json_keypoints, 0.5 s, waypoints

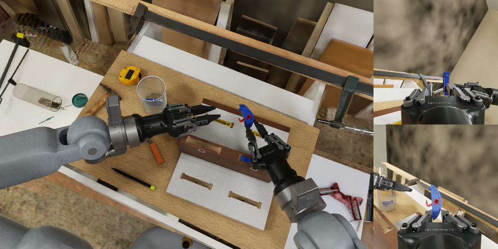R 462 -17 536, 69 66 -29, 71 -69 13, 18. L 442 73 557, 63 -77 -5, -66 -57 49, 32. Camera 167 18 1161, 34 15 -93, 42 -91 0
{"right": {"points": [379.0, -95.7, 571.2, 448.4, -3.4, 533.3, 475.7, -29.9, 538.2]}, "left": {"points": [366.5, 166.2, 563.6, 425.0, 58.5, 570.0, 459.6, 88.5, 544.5]}}

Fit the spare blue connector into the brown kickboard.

{"right": {"points": [378.9, -95.5, 571.3, 454.8, -9.5, 534.6, 469.1, -23.4, 537.1]}, "left": {"points": [359.8, 139.3, 563.2, 421.0, 33.4, 574.8, 454.9, 63.3, 546.4]}}
